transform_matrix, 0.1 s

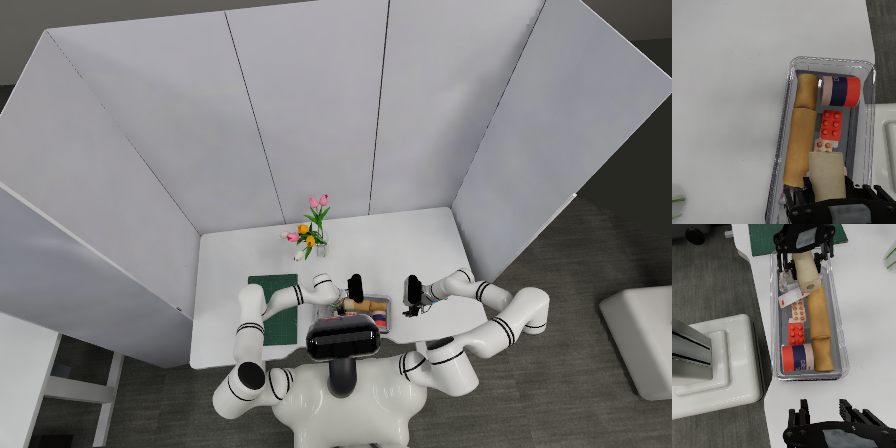R 260 -257 170, 8 33 -94, 97 -23 1, 41. L 306 -24 134, 11 -19 -98, -99 1 -12, 39. Camera -110 15 1469, 50 -3 -86, -11 -99 -2
right matrix: 0.211 0.974 0.083 0.260 0.917 -0.227 0.328 -0.257 0.339 0.007 -0.941 0.170; gripper: 0.041
left matrix: -0.029 -0.993 0.114 0.306 -0.982 0.007 -0.189 -0.024 0.187 -0.117 -0.975 0.134; gripper: 0.039

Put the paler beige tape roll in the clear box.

right matrix: 0.212 0.974 0.083 0.260 0.917 -0.228 0.327 -0.256 0.338 0.007 -0.941 0.170; gripper: 0.040
left matrix: -0.180 -0.982 0.051 0.285 -0.963 0.165 -0.214 -0.080 0.202 -0.088 -0.975 0.125; gripper: 0.028
